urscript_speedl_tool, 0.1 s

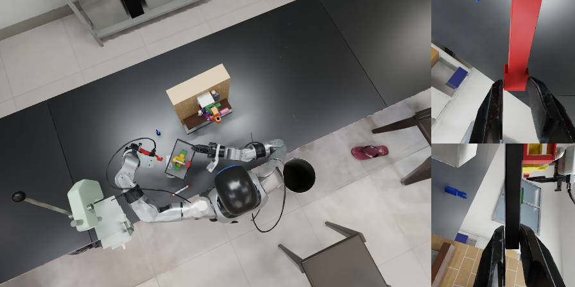R -100 1035 212, -99 3 14, -8 -93 -36, 12. L -340 989 202, -24 83 50, -43 38 -82, 21. Camera 1189, -1 98 22, 100 1 0

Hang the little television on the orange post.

speedl(in_tool([-0.036, 0.046, -0.037, 0.00, -0.18, -0.33]), a=5) # right
rq_move(255) # right
speedl(in_tool([0.068, -0.105, -0.004, 0.33, 0.09, 0.01]), a=5) # left
rq_move(224) # left
